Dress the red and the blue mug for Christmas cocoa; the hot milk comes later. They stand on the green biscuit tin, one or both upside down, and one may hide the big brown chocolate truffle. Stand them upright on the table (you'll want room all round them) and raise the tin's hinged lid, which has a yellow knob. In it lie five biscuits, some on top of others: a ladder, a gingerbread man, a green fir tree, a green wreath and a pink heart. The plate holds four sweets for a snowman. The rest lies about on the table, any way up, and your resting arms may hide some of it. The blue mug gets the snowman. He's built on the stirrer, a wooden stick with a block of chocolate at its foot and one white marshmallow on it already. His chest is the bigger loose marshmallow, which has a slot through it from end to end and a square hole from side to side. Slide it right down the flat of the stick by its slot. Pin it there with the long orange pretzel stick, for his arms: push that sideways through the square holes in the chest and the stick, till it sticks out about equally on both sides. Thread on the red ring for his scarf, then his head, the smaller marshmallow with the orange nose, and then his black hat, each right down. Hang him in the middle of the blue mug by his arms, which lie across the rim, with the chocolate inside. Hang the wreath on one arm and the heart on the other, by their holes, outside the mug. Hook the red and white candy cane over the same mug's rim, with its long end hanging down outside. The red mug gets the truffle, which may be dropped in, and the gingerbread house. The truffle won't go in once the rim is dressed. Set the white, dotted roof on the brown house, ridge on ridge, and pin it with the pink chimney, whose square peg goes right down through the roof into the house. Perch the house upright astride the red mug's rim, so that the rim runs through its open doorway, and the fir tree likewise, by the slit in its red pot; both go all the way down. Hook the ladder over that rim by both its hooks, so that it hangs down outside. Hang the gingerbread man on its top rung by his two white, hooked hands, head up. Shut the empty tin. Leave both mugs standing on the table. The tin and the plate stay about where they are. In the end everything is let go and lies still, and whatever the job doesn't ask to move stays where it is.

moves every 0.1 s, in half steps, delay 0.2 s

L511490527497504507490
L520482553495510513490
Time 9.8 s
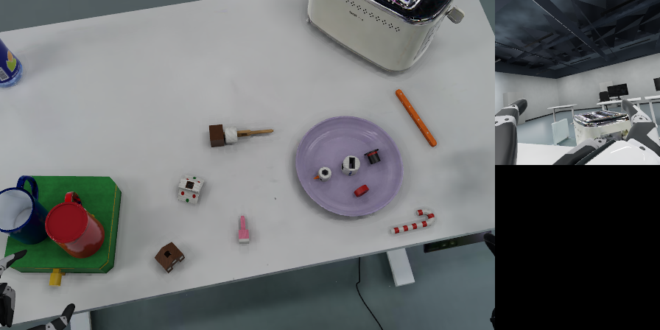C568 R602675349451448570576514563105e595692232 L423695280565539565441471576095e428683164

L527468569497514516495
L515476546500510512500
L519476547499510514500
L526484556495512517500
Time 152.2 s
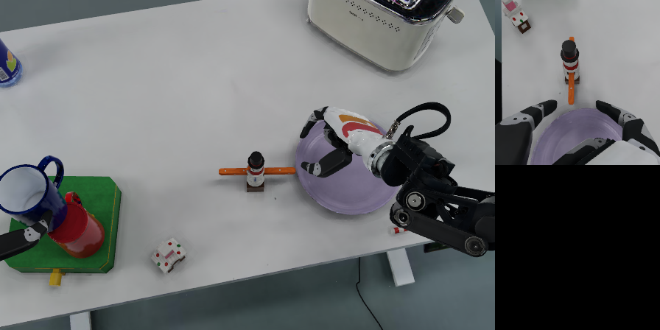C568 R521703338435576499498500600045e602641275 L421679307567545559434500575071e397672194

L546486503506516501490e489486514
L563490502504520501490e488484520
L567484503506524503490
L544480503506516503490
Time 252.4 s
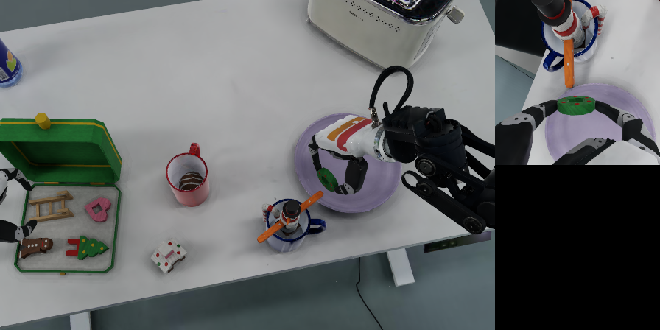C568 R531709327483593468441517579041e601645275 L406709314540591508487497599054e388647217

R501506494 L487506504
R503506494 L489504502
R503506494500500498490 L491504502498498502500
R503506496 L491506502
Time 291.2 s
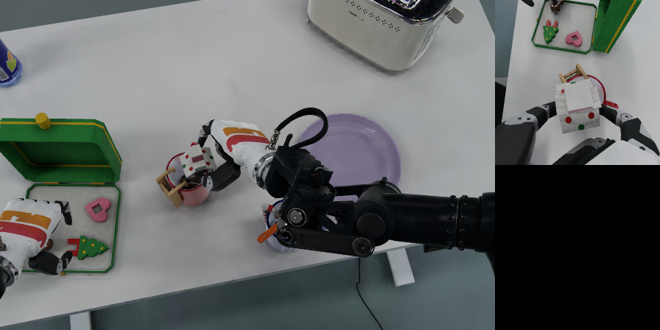C568 R478700330434575492485498599030e571640288 L423714302520598500501500600048e388648213

R502518509e485484501
R502508511502502498490
R500508508
R501510506
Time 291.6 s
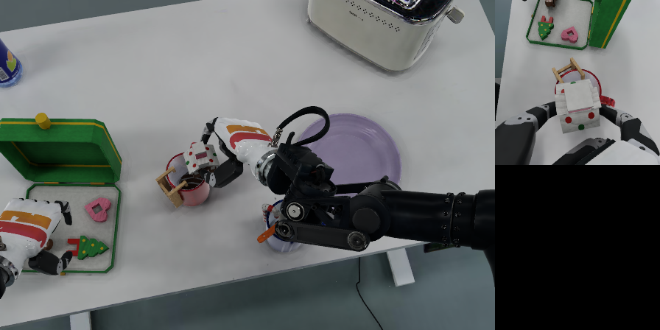C568 R479702332434575493486498599030e569639288 L423714302520598500501500600048e388648213

R502512509
R501510504
R500506502e492490500
Re492488500
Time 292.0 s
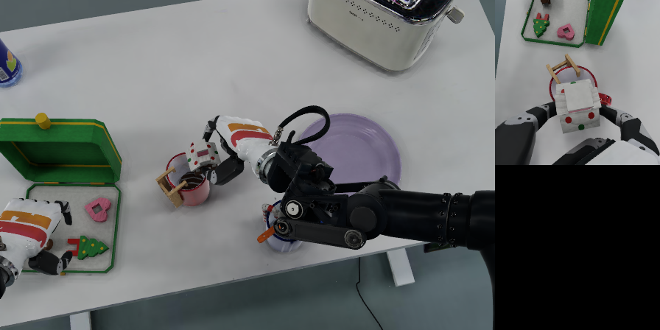C568 R480704334434575493488498599030e568640288 L423714302520598500501500600048e388648213

R497494504
R498496502
hold
hold
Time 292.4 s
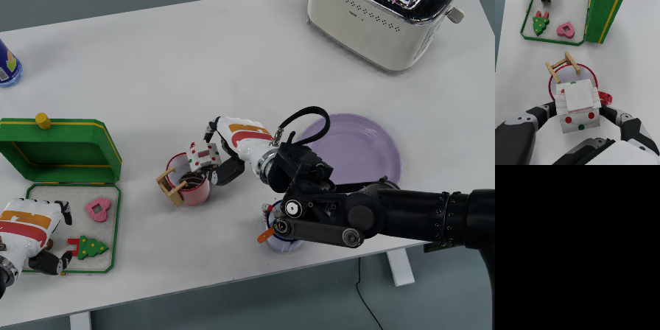C568 R480705334434575493487498599030e568639288 L423714302520598500501500600048e388648213

hold
R498500502502500500490
R497504504504500503490
R499514504
R502522500
R502518498
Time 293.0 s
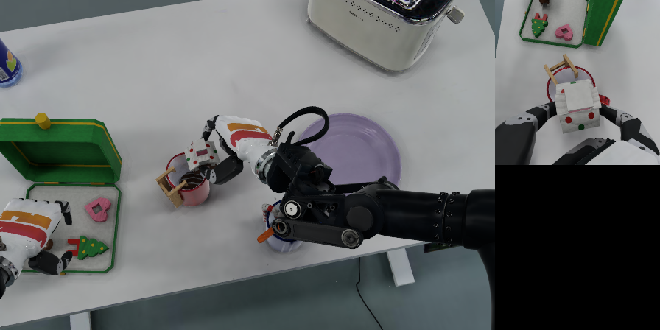C568 R479705334433574494487496599030e567639288 L423714302520598500501500600048e388648213

R502516498
R502516500
R500518500
R500514500
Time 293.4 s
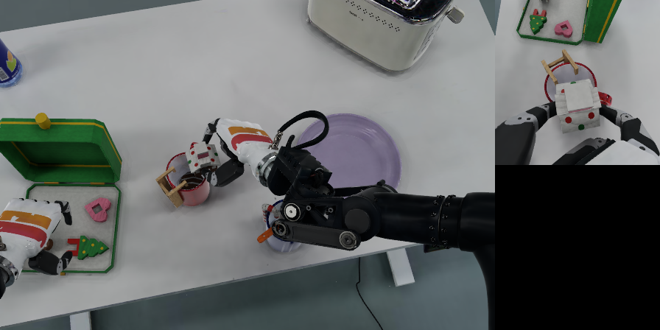C568 R479708334433574494487496599030e567641288 L423714302520598500501500600048e388648213

R502510500
R502510500
R502508498
R502504498
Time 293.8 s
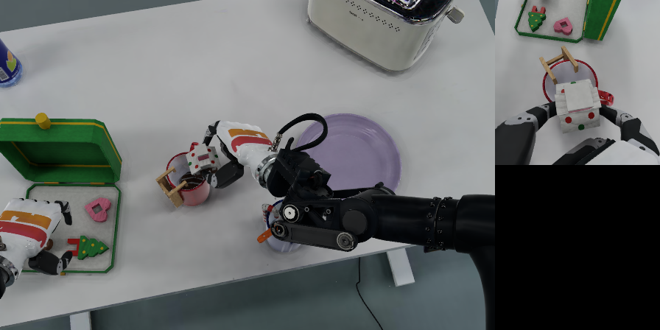C568 R479710334433574494487496599030e566643288 L423714302520598500501500600048e388648213

R500502500500500498521
R500502500500500498521
R500502500500500500518
R502502500500500500506
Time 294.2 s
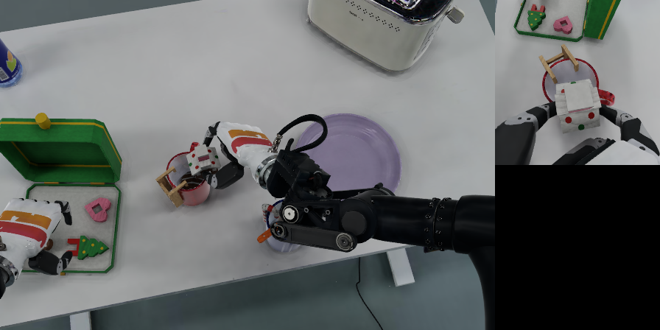C568 R479711334433574494487496599034e566643288 L423714302520598500501500600048e388648213

hold
hold
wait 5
R506490503500500500515
R509478506500500500515
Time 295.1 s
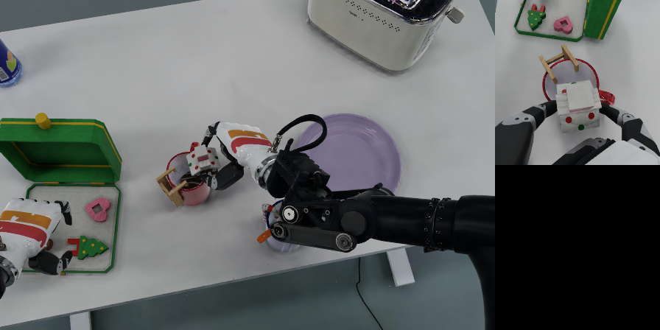C568 R479711334433574494487496599039e566643288 L423714302520598500501500600048e388648213

R511456504500500500512
R515440505502500500507
R526432503502498502505
R537434499
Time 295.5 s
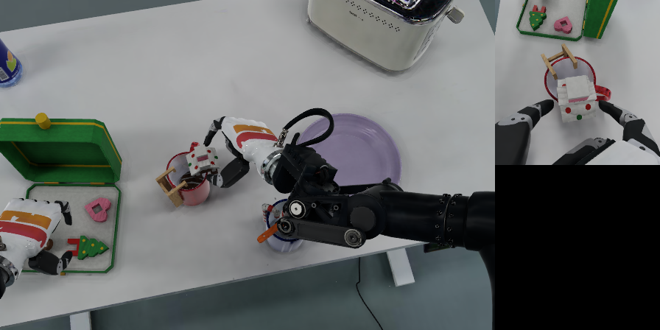C568 R482706335434575494487496599053e569639288 L423714302520598500501500600048e388648213

R533446500
R544468496e539462489
R560484493e548468485
R574490494
